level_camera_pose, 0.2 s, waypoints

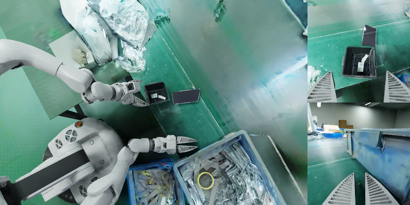R 234 1224 -48, 97 26 1, 1 0 -100, 22. L -48 1112 219, 54 83 16, 27 0 -96, 119. Camera 1247, 1 99 15, 100 -1 0
R558806238597526501501500400022 L488778305554583516527500404119

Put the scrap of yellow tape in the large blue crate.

R559807238596527501501500400022 L488778305554583516527500404120
